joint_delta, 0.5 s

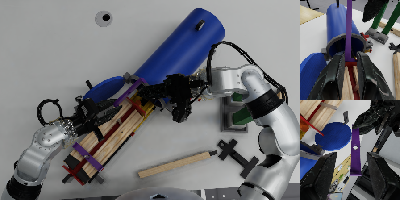R joints -67 -52 51 16 -17 -63 28, 280 14 229, 1 88 -48, -21 47 86, 40. L joints -5 56 7 -36 -60 47 -29, 263 87 197, 49 -80 -35, -83 -55 8, 14. Camera 123 12 839, 23 -1 -97, -4 -100 0

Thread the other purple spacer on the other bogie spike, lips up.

R503502495501495494493501 L509495498502514485489486
